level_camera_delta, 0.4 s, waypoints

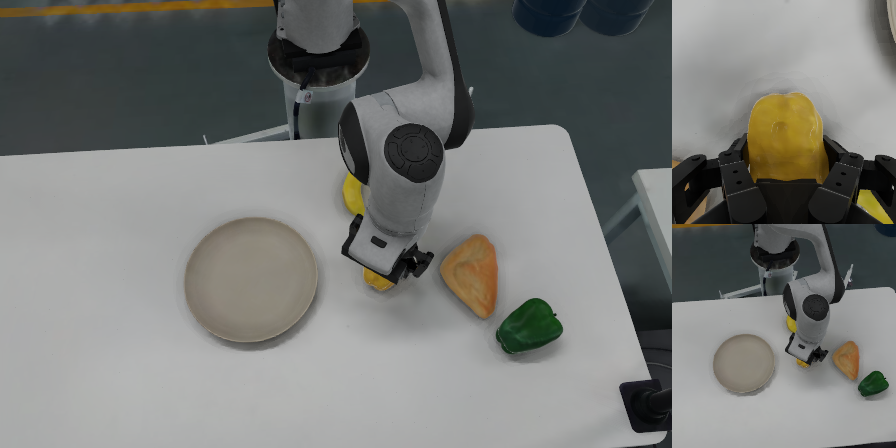R 89 830 367, -1 100 2, -85 -2 52, 58. Camera 859, 1 88 47, 100 -1 0

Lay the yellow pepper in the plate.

R397446486498501499460
